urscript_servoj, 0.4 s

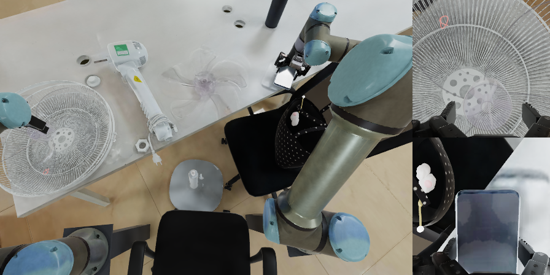R joints 73 -56 91 -126 -91 12, 664 -457 17, 0 0 -100, 49 87 0, 81. L joints 94 -92 123 -121 -90 20, 412 544 119, 0 0 -100, 27 96 0, 88. Camera 92 2 767, 35 -7 -93, -9 -100 4
servoj([1.2667, -0.9693, 1.5968, -2.2051, -1.5839, 0.2159]) # right
rq_move(20) # right
servoj([1.6375, -1.6035, 2.1403, -2.1122, -1.5783, 0.3559]) # left
rq_move(0) # left

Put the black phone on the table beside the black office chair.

servoj([1.3231, -0.9422, 1.4051, -2.0460, -1.5839, 0.2710]) # right
rq_move(136) # right
servoj([1.5723, -1.5102, 1.9644, -2.0288, -1.5784, 0.2992]) # left
rq_move(31) # left
